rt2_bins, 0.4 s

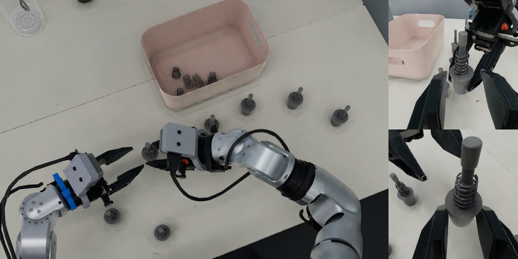R 312 16 110, 32 81 -49, 93 -37 -1, 26. L 304 51 149, 24 -96 -18, -97 -24 2, 33. Camera 73 17 954, 29 -10 -95, -32 -95 0

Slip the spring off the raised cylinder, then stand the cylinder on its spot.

0 128 128 128 128 128 128 216 132 111 121 126 127 127 149
